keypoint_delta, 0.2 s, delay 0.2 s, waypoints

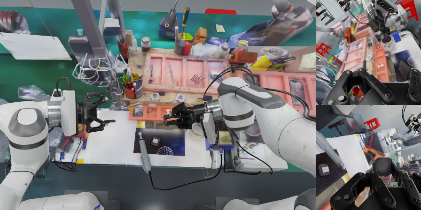R 54 824 285, -94 33 -10, -34 -85 41, 35. L -153 728 286, 88 42 23, -1 50 -86, 71. Camera 1075, 2 92 39, 100 -2 0

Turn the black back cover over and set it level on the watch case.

R506481505472412512506466475 L555550508540395470507474500
